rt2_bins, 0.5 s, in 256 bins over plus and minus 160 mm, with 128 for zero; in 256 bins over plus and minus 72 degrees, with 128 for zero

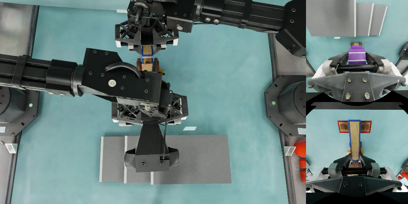R 133 17 134, -1 -1 -100, 4 -100 1, 31. L -57 10 176, -3 2 -100, -4 100 2, 56. Camera -131 8 668, 21 -1 -98, 0 -100 1

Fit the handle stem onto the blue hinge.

0 127 128 128 128 128 128 255 128 128 128 128 128 128 198
